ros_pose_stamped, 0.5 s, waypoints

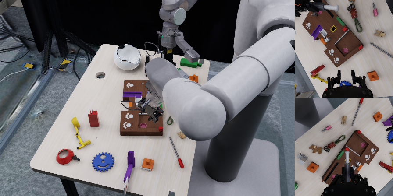R 313 -23 175, 1 31 -95, 61 75 25, 15. L 338 166 159, 25 -28 -93, -83 43 -35, 30. Camera 167 853 984, 17 -67 -72, -97 -24 0
right_pose: {position: {x: 0.3134, y: -0.0233, z: 0.1753}, orientation: {x: -0.321, y: -0.934, z: -0.152, w: 0.048}}
right_gripper: {position: 0.0150}
left_pose: {position: {x: 0.3376, y: 0.1663, z: 0.1589}, orientation: {x: -0.499, y: 0.845, z: -0.189, w: 0.036}}
left_gripper: {position: 0.0300}

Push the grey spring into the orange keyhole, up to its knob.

right_pose: {position: {x: 0.3001, y: 0.0330, z: 0.1881}, orientation: {x: -0.260, y: -0.949, z: -0.174, w: 0.040}}
right_gripper: {position: 0.0000}
left_pose: {position: {x: 0.3510, y: 0.1563, z: 0.1715}, orientation: {x: -0.428, y: 0.877, z: -0.217, w: 0.042}}
